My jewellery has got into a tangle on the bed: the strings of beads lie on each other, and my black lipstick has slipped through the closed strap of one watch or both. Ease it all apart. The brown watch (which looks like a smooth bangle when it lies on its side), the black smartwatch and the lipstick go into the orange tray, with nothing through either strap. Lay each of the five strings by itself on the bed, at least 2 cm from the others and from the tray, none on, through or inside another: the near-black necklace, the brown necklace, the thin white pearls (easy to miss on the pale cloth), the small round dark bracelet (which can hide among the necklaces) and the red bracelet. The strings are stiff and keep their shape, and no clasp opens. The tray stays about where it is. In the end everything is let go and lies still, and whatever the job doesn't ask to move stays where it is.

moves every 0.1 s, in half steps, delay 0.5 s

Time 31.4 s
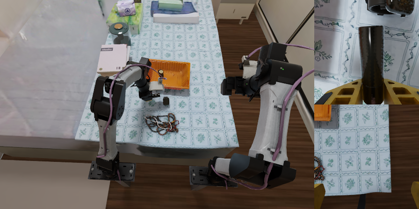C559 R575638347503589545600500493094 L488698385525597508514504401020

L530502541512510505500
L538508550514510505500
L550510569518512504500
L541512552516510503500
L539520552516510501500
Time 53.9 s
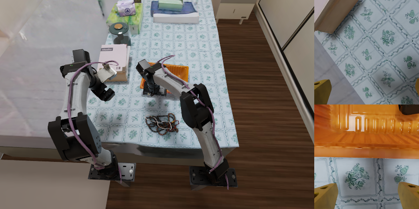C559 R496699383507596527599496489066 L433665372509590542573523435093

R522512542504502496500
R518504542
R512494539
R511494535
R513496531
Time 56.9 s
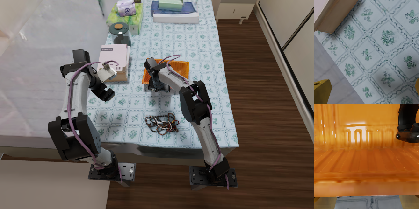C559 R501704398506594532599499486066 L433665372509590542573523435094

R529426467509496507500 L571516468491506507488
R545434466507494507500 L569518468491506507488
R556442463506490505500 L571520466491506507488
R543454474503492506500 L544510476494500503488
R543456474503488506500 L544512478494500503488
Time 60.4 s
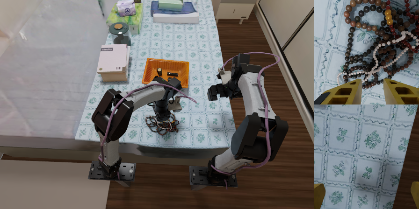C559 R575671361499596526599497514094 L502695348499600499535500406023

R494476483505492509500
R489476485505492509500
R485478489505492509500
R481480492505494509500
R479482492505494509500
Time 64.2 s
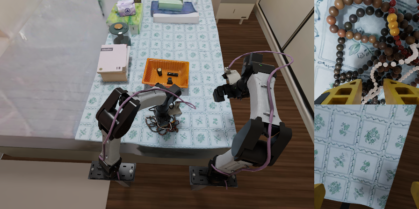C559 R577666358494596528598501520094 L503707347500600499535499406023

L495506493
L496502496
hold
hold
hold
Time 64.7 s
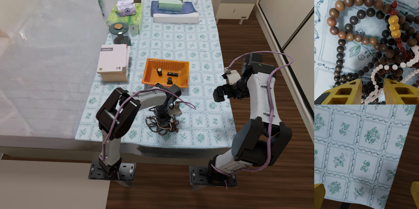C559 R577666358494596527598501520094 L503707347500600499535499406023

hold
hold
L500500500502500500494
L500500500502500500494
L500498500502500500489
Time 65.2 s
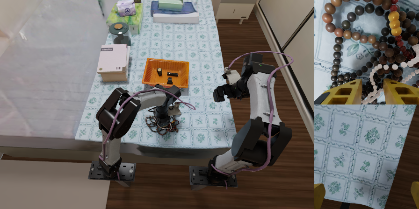C559 R577666358494596528598501520094 L503708346499600499535499406023

L502496504502500500490
L502496504502500500492
L502496504502500500495
L502496504502500500495
L502496504500500500495
L502496502
L504486502500500498504
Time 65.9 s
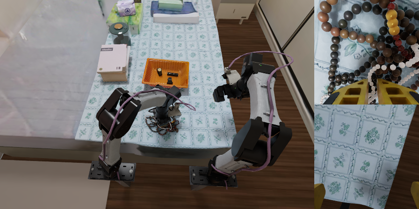C559 R577666358494596528598501520094 L502708346499600498535499406006

L502476502
L502460502
L502446502
L500432502
L500420500
L496436498
L494458495
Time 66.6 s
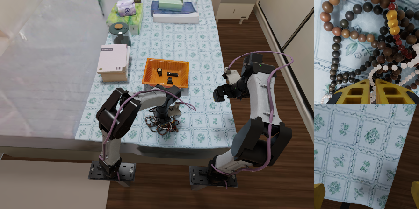C559 R577666358494596528598501520094 L502707346498600498535499406005

L493478493
L494486495
L498486500
L500486502
L502488502
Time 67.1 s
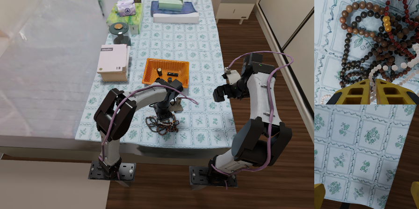C559 R577666358494596528598501520094 L503697347499600499535499406005

L502490504
L502496504
hold
hold
hold
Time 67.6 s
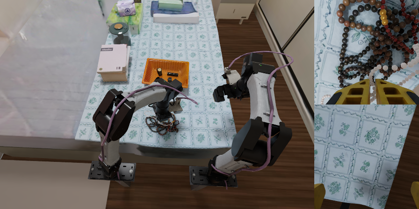C559 R577666358494596528598501520094 L502696346498600498535499406005

L488504517502500500500
L475506536504500500500
L456510558506500501500
L447514573508502501500
L449516572508504503500
L453520572508506503500
L453526574508508503500
L449534576506508505500
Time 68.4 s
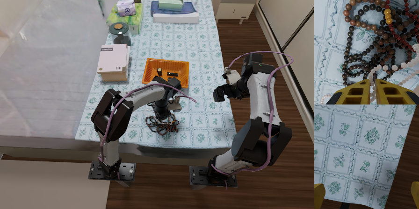C559 R577666358494596528598501520094 L500695349499600499537499407005

L445538577506508505500
L444536579506508505500
L449534576506508505500
L465530555504506504500
L472534546502506504500
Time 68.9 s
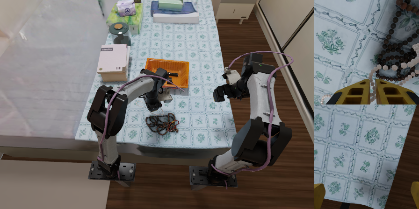C559 R577666358494596528598501520094 L489696363500600505538505408005

L474540540502506504500
L472542542502506502500
L475540534
L484542523
L495544514
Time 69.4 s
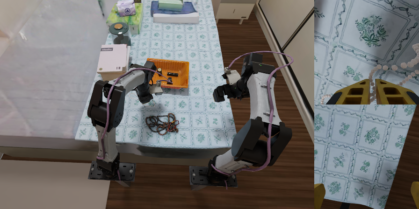C559 R577666358494596528598501520094 L480698375499599510537510408005

L497548508
L496552504496502504500
L494554497494502503500
L493556493492500503500
L493558491492500503500
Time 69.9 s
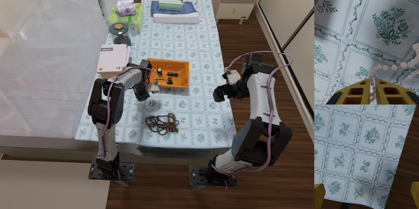C559 R577666358494596528598501520094 L476701381499599513536512407005

L493558491492500503500
L493552491492500503500
L491546491492500503500
L493542489492500503500
L491540489492500503500
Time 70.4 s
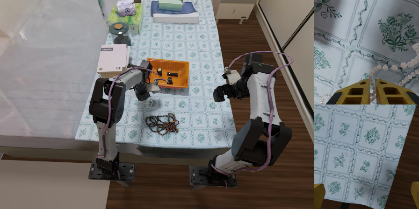C559 R577666358494596528598501520094 L477703382500599514535513407005

L491540489492500503500
L491540487492500503500
L491536489492500503500
L495522493496500504500
L498506502
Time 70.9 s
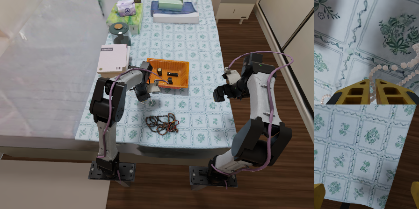C559 R577666358494596528598501520094 L477704382500599514535514407005

hold
hold
hold
hold
L500498500500502500518
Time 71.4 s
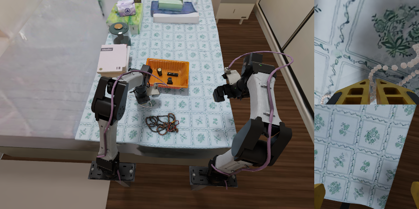C559 R577666358494596528598501520094 L476710381498599510535511407005

L500498500500502500518
L500498500500500500512
hold
hold
hold
L500482500
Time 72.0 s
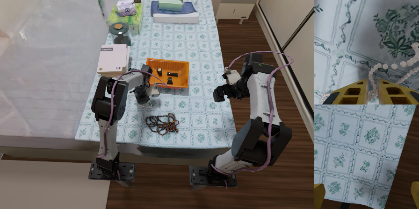C559 R577666358494596528598501520094 L476710381498599511535511407021

L500466500
L502438498
L504412500
L505414492502490496500
L505424484504480496500
L507446470500466496500
L507462467500454496500
L512474461501446494500
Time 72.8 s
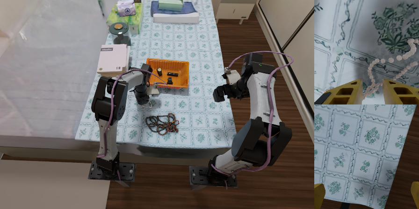C559 R577666358494596528598501520094 L476706381497600509535509407022

L512480457501442494500
L510484453501440494500
L512484455501438494500
L512484455501438494500
L512484457503436494500
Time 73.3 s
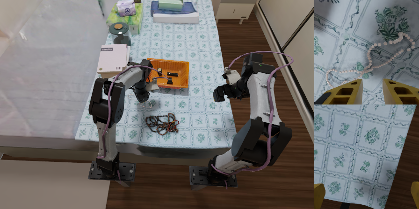C559 R577666358494596528598501520094 L476699378496600508551509414022

L512486457501436494500
L512486457501436494500
L512486457501438494500
L512488453501438494500
L514488453501438492500
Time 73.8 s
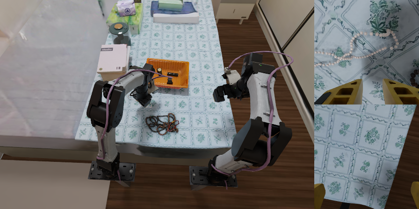C559 R577666358494596528598501520094 L478700369495600505577507437022

L514488455501436492500
L516488457501436492500
L516490457501436492500
L514490459501440494500
L513490465503446494500
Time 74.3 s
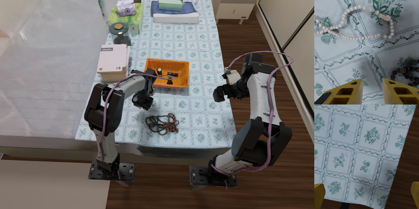C559 R577666358494596528598501520094 L479700361494600501594506467022

L513488471503454494500
L510488481505468494500
L510488483503472494500
L508490483503472494500
L510490479502470496500
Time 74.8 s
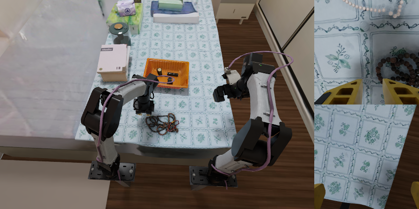C559 R577666358494596528598501520094 L481701354496600498600504502022

L510490475502470496500
L510488481502476496500
L505488486502482496500
L505488492504490496500
L503488492502494496500
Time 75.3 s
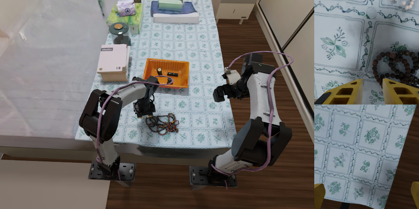C559 R577666358494596528598501520094 L481701350497600497598503520022

L503488492502496496500
L505488494
L503490494
L502496496
L500500496
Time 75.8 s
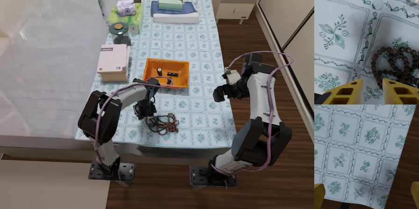C559 R577666358494596528598501520094 L482701349498600497596503528022

hold
hold
hold
L498516496
L496532496
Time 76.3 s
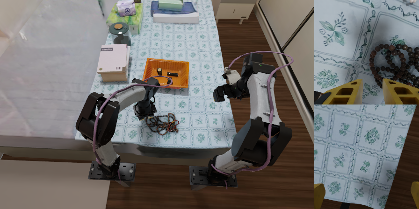C559 R577666358494596528598501520094 L483699348500600498595501530022

L498544498
L504542504
L507534511
L507534511
L505534509
L501536506
L501532506
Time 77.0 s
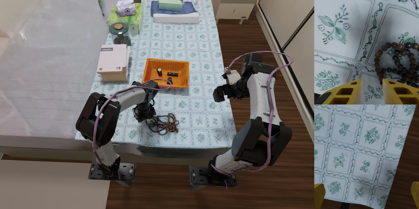C559 R577666358494596528598501520094 L482704346499600497595501530022

L502532504
L501532506
L502530504
L502524504
L502518504
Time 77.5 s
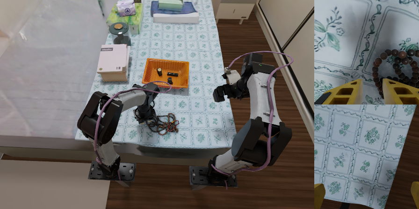C559 R577666358494596528598501520094 L482708347500600499595500530022

L500516502
L500516502
L500514500
L500508500
hold
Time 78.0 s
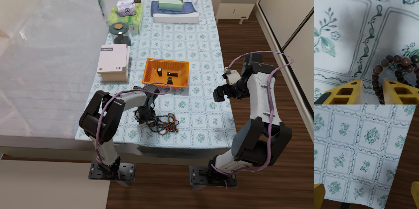C559 R577666358494596528598501520094 L482710347500600499595500530022

hold
hold
hold
L498500500500500502494
L498500500500500502494
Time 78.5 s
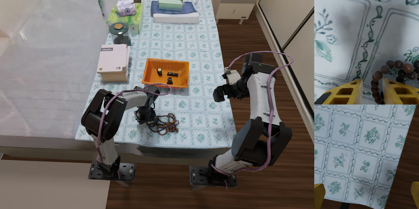C559 R577666358494596528598501520094 L483712347500600498595501530022

L498500500500500500489
L498500500500500502491
L498500500500500502493
L498500500500500502495
hold
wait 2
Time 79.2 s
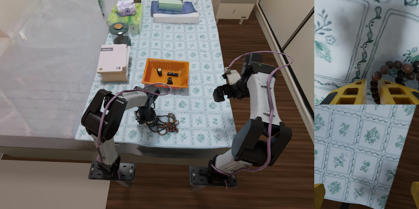C559 R577666358494596528598501520094 L483712348500600498595501530007

hold
L498490500500500502504
L498480500
L498464500
L502450502
L505434507
L507422511507500495500
L507434511509500495500
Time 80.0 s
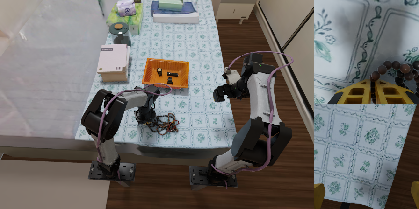C559 R577666358494596528598501520094 L482712347499600498595502530004

L505452509509500495500
L504470504507500495500
L506476505507500495500
L507476509507500495500
L507476509507500493500
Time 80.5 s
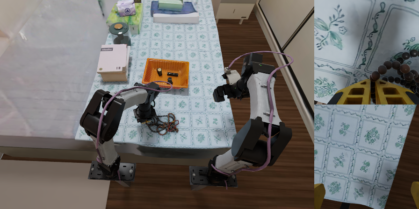C559 R577666358494596528598501520094 L482704347497600496595504530004

L507478511507500495500
L507484509507500495500
L505490507
L504498502
hold
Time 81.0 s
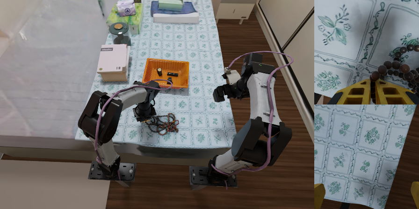C559 R577666358494596528598501520094 L482703346497600496595504530004

hold
hold
hold
hold
hold
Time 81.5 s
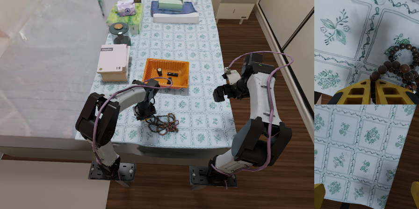C559 R577666358494596528598501520094 L482701347499600498595501530004

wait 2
L479504508504500502500
L457506514508500505500
L432510522511500507500
L409514524513502511500
L410516522513504511500
L422520519513508511500
L434522516513508511500
L444524515511508511500
L459518512509508509500
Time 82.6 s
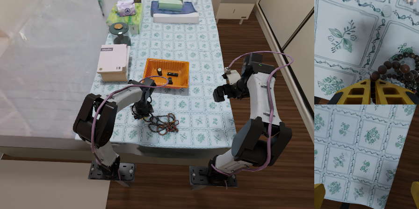C559 R577666358494596528598501520094 L476701351499600503595500533004

L471522507505506509500
L482526502503506506500
L486530499501504506500
L484532495499504506500
L484530495497502506500
